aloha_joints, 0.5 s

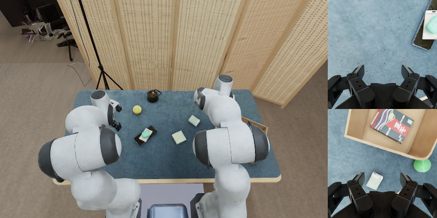R joints -97 -16 94 -134 19 134 40, 502 -278 190, -1 -4 -100, -98 19 0, 74. L joints 6 -4 8 -150 1 145 -5, 419 352 145, -1 0 -100, -46 -89 0, 78. Camera -136 39 1189, 56 -1 -83, 1 -100 2
[0.112, -0.074, 0.132, -2.613, 0.019, 2.534, -0.082, 0.91, -1.697, -0.285, 1.644, -2.340, 0.338, 2.333, 0.694, 0.87]

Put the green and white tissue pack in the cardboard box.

[0.112, -0.074, 0.132, -2.613, 0.019, 2.534, -0.082, 0.91, -1.936, -0.438, 1.961, -2.191, 0.547, 2.289, 0.894, 0.87]
